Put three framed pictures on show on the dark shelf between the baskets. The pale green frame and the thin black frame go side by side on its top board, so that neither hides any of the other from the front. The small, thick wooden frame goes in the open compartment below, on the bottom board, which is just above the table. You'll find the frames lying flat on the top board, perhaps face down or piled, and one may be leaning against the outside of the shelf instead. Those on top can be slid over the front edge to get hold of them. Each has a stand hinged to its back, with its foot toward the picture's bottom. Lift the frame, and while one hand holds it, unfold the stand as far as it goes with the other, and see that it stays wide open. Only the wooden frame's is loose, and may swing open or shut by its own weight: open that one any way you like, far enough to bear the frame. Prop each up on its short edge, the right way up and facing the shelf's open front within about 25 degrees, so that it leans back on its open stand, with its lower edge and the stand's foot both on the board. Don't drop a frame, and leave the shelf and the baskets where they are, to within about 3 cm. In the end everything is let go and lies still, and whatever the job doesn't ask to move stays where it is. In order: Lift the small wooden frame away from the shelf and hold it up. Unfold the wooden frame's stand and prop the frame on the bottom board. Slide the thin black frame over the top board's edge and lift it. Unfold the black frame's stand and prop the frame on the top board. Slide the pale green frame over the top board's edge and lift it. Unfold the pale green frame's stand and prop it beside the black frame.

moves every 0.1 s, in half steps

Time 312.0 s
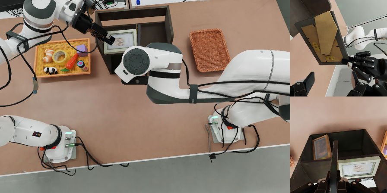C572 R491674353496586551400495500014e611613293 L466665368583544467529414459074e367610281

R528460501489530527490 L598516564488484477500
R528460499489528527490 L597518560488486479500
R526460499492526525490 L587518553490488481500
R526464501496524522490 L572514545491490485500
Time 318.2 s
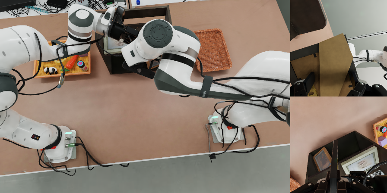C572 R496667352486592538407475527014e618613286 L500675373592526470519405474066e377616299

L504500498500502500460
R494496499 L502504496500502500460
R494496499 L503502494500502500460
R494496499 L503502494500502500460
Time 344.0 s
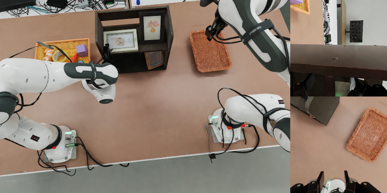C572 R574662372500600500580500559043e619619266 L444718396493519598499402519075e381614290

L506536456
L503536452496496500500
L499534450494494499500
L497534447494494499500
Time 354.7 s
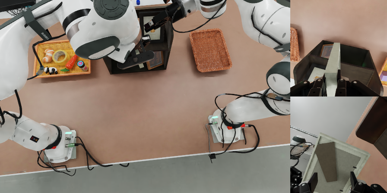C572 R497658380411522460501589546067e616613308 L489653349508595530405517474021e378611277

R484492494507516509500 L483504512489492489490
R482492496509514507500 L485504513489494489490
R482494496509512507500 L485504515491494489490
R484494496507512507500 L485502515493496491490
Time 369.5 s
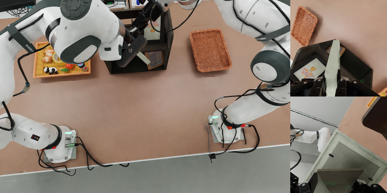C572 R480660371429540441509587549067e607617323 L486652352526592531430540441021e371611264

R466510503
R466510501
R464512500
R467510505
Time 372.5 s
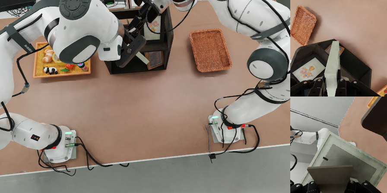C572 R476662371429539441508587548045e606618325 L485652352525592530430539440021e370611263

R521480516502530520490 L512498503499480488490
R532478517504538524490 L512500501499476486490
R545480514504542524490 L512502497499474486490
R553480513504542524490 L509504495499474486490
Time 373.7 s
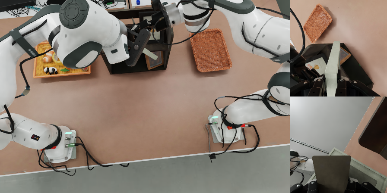C572 R479660374406521473507588546045e614613304 L492651352534587535451548427021e370611262

R551490509505518511490 L464512502498478500490
R545488510505514509490 L461512506498482502490
R541488514505512509490 L459510508500482502490
R539488514505510509490 L459510510500484504490
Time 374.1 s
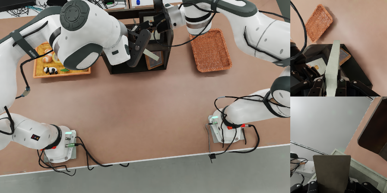C572 R480660374405521476508588546045e616612301 L493651351534587535453548426021e370611262

R539488512505510509490 L459510508500484504490
R539488512505510509490 L459510508500484504490
R539488512505510509490 L459510508500484504490
R549486515505510509490 L459510508500484504490
R557484516505510509490 L459510508500484504490
R565482516505510509490 L459510508500484504490
R570482519505510509490 L459510508500484504490
R572482519503510508490 L457510508498484504490
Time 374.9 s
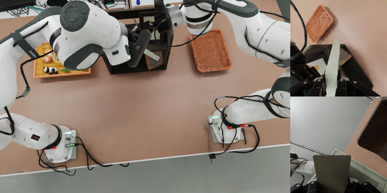C572 R481659374405521476508588547045e616612301 L493651351535587535453549427021e370611262

R576482520503508508490 L457512510498484504490
R578482522503508508490 L455512510497484506490
R580482522503508508490 L453512509497484506490
R576484522503508508490 L455512508497484506490
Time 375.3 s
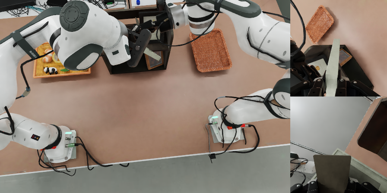C572 R483659374405520477508588547045e617612299 L494650351536586535453549427021e370611262

R572486521503508506490 L453514507497484506490
R570488521503508506490 L451516509497484508490
R568488521503508506490 L449516509497482508490
R566490521503508506490 L449518509497482508490
R566490521503508506490 L449518509497482508490
R566490521503508506490 L449518509497482508490
R566490521503508506490 L449518509497482508490
R566490521503508506490 L449518509497482508490
R574488523503508506490 L449518509497482508490
R584486524503508506490 L449518509497482508490
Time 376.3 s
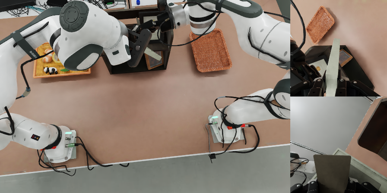C572 R484658374405520476507588547045e617612299 L494650351536586536453550427021e370611261

R590484527503508506490 L449518509497482508490
R594484527503508506490 L447518509497482508490
R594486529504508504490 L445520509495482510490
R595488531504508504490 L441522510495482510490
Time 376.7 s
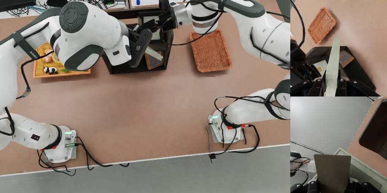C572 R486657374405519476506588546045e618612298 L495649351538585536454551428022e370611261

R595490531504510504490 L439524510495482512490
R597490534504510502490 L439526508495482512490
R593492533506510503490 L437526508493482511490
R589492533506510503490 L437528508493482513490
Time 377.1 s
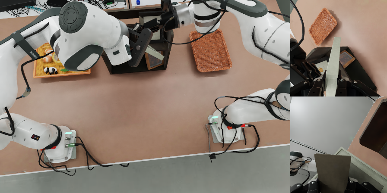C572 R488656374405518475505589546044e619612297 L496648351539585537454552428022e370611261

R585494532506510503490 L435530508493480513490
R583496532506510503490 L435530508493480513490
R583494532506512503490 L433530508493480513490
R583494532506512503490 L433530508493480513490
R583494532506512503490 L433530508493480513490
R583494534506512503490 L433530508493480513490
R581494534506512503490 L433530508493480513490
R581496534506512503490 L433530508493480513490
R564496526504508500490 L447524507495484512490
R546496519504506500490 L461516504495488508490
R529498513502504500490 L476510504497494506490
R512498505500502500490 L490502501500498502490
R514498505500502500526 L490502501
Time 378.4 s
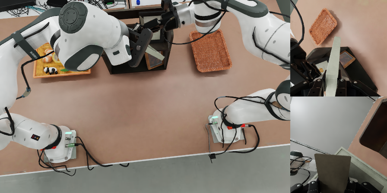C572 R488656374405518475505589546044e619612297 L496648351539585537454552428022e370611261

R513498507500502500526 L490502501
R513498507500502500526 L490502501
R513498507500502500518 L490502501
R515498510500502500506 L490502501
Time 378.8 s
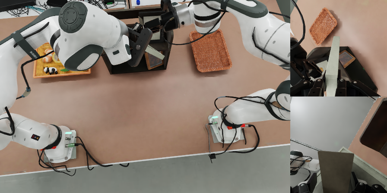C572 R488656373405518475505589546070e619612297 L495648352538585537454552428021e370611261

R517498512 L492502497
R515498512 L494500495
R513498507 L497500494
R510498499 L498500496
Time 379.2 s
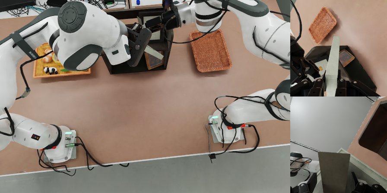C572 R490656376405518476505589546070e619612297 L494649352538585537454552428021e370611261

R505498494
R503500492
R503500492
R503500494
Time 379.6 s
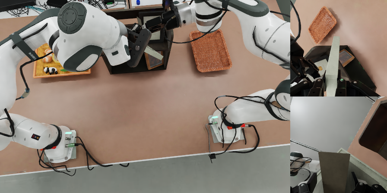C572 R490656375405518475505589546070e619612297 L494649351537585537454552428021e370611260

R504500496
R504500498
R504502498
R526498505
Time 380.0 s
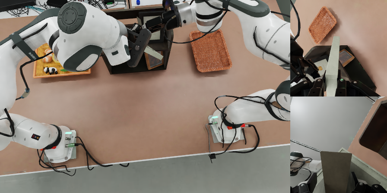C572 R490656375405518475505589546070e619612296 L494649351537585537454552428021e370611260

R545494510
R543494510
R549490513
R547490511
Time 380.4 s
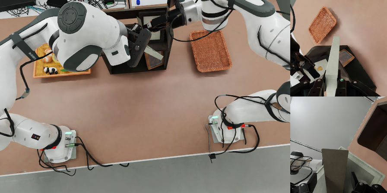C572 R496655377405519475505589546070e620612295 L494649351537585537454552428021e370611260

R545490508
R533492507
R528492505
R524494504
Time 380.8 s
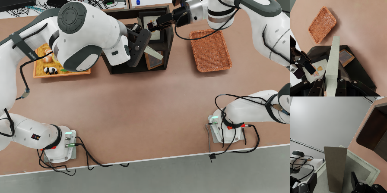C572 R501654378405519476506589546070e621612293 L494649351537585537454552428021e370611260

R522494504
R523494506
R523494506
R523492506
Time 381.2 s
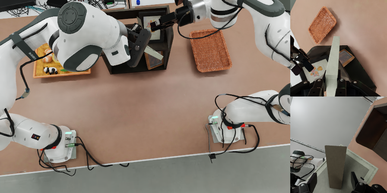C572 R504654378405519475506589546070e622612292 L494649351537585537454552428021e370611260

R522492506
R516494506
R510496503
R506498503
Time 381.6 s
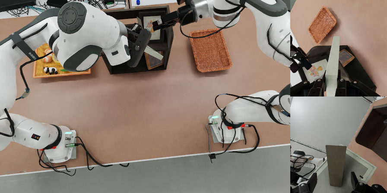C572 R506653379405519475506589546070e622612291 L494649351537585537454552428021e370611260

R504498500
R504496502
R504496502
R502496502
hold
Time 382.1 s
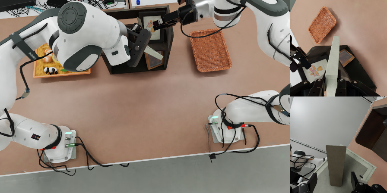C572 R507653379405518476505589546070e622612291 L494649351537585537454552428021e370611260

hold
hold
hold
R519504494503492488500 L516514500484492496490
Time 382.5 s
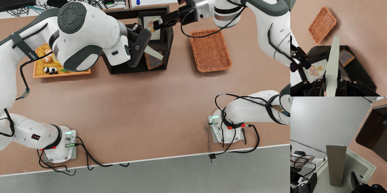C572 R507653379405519475506589546070e623612291 L494649351538585537454552428021e370611261

R543508492504486476500 L528530501473486493490
R561504494505482468500 L519534512461480490490
R566496500505480466500 L508534523453476487490
R568496503507480465500 L489526533451476485490
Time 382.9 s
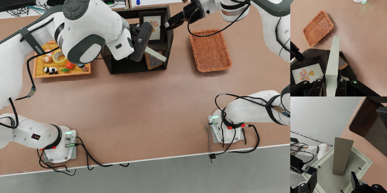C572 R516656376412535467515585550070e624612291 L497654353541588524462541417021e372611266

R568498505508480463500 L476518538451474485490
R543498508505486474500 L464514541453474485490
R521496512501494486500 L458512538453476483490
R503498514499498494500 L450512541456476482490
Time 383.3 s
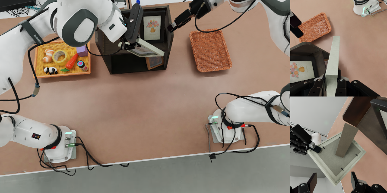C572 R523655375420547463522581554070e624612291 L492656361548587509477522405021e373610272

R497502514 L445512545456478480490
R497500514 L437514550458480480490
R495500514 L433518552458480478490
R495500514 L431520552460480476490
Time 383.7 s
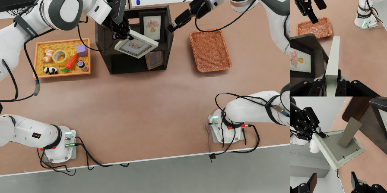C572 R524655375420547462523581553070e624612291 L484657370559581497489504401021e371610276

R493500513 L431520550460480476490
R493502509 L449518529472486483490
R493502507 L451516527473488483490
R498502504 L449512529472486479490
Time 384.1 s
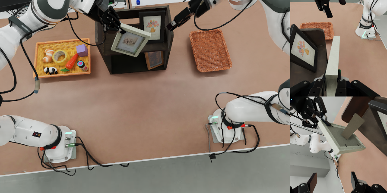C572 R523655377421547462523582553070e623612293 L475659379568572492498490400021e370610280

L458510520476488482490
L447514529476488480490
R502498496 L442514535474486477490
R502498496 L451512527478488480490
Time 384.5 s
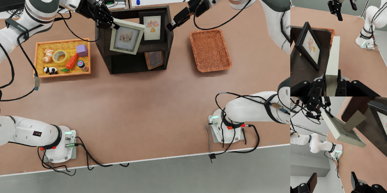C572 R523655377421547461523582553070e622612294 L467660387577563490504480402021e369611282

R502498496 L445514533476488478490
R502500496 L442512537474486475490
R502500496 L451510529478488478490
R502500496 L446514535476488476490
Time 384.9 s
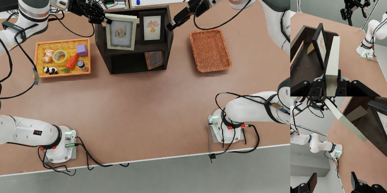C572 R523655377421547461523582553070e622612294 L459661395585552492509470405021e367611286

R502500496 L446514537476488474490
R502500496 L457512528478490478490
R502500496 L463522531482492482490
R502500496 L475528530483494486490
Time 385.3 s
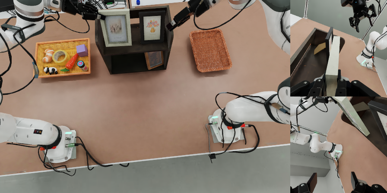C572 R523655377421547461523582553070e622612294 L451663403590542495512462408021e366612290

R502500496 L486524517487498489490
R502500496 L495528514491502493490
L501526510492504495490
L505524511492504495490
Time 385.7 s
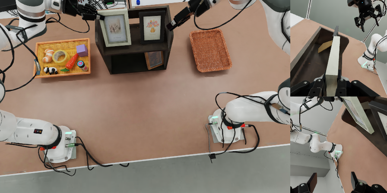C572 R523655377421547462523582553070e623612294 L449669407591540495513460409021e366613295

L506514505494504495490
L506514501494504497490
L504512496494504497490
L505512492494502497490
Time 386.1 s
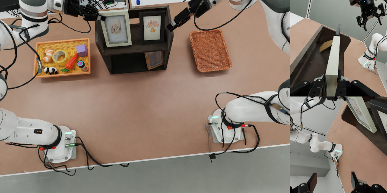C572 R523656376421547461523582553070e623612293 L449672409592540494512459409021e366614298

L503514490494502497490
L503516490494502497490
L503518488
L503514488
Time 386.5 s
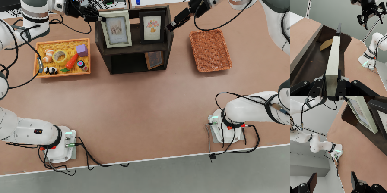C572 R523655376421547461523582553070e623612293 L449674409592539494512459410021e366614299

L503510488
L503508486
L503508486
L503508486
L503508486
L503508486
L501508486
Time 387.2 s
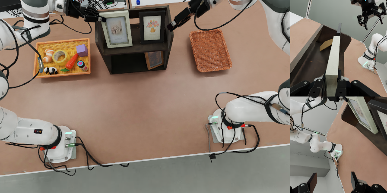C572 R523655376421547462523582553070e623612293 L449674409592539494511458410021e366614299

L501506488
L501504490
L501504492
L499504492
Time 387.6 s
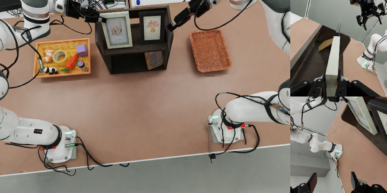C572 R523655376421547462523582553070e623612293 L450674408592538493511457410021e366614299

L499504494
L499504494
L499504494
L498504496
L500502498500500502527
L500498502500500502527
L500498502500500502527
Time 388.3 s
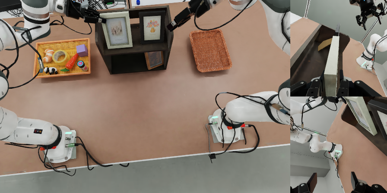C572 R523655377421547462523582553070e623612293 L450675408592538492510457410036e366614299

L500498502500500502518
L499494506502500502505
L499494506
L477482508
L455472508
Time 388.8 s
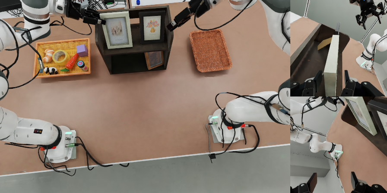C572 R523655377421547462523582553070e623612293 L449675407592537492510456411048e366614299

L433458508
L419448506
L413430506
L411416507
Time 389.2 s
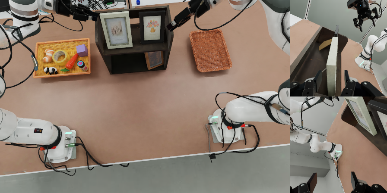C572 R523655377421547462523582553070e623612293 L439668408593536492509457410048e364614297

L437434506
L463456506499500506500
L485482505499500506500
L496496504499500506500
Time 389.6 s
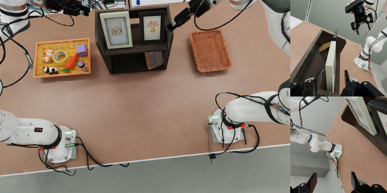C572 R523655377421547462523582553070e623612293 L433662408593536493510457410048e363613295

L496498504499500506500
L496498504499500506500
L498496504
L497494506
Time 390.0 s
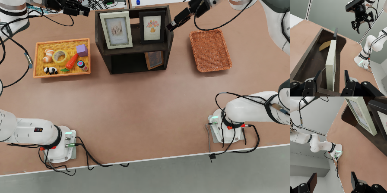C572 R523655377421547462523582553070e623612293 L432662408592538492510457410048e363613295

L500496504
L498498504
L498502504
L498504502
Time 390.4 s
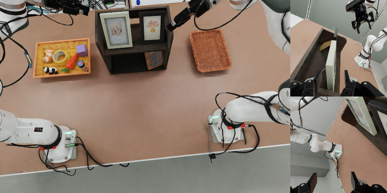C572 R523655377421547462523582553070e623612293 L432661408592538493511457410048e363613295

hold
hold
hold
hold
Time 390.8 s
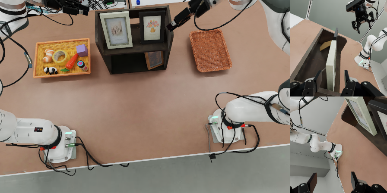C572 R523655377421547462523582553070e623612293 L432661408592538493511457410048e363613295

hold
hold
hold
hold
